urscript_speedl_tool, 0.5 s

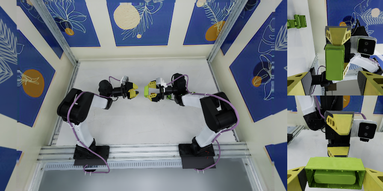R 17 664 422, -100 9 2, 1 -3 100, 63. L -47 670 435, 100 -2 8, -2 -100 -2, 56. Camera 851, -1 86 51, 100 1 0

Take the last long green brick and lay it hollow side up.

speedl(in_tool([-0.034, 0.008, -0.097, 0.00, -0.57, 0.06]), a=5) # right
rq_move(110) # right
speedl(in_tool([0.001, 0.001, -0.066, 0.00, 0.02, -0.03]), a=5) # left
rq_move(102) # left
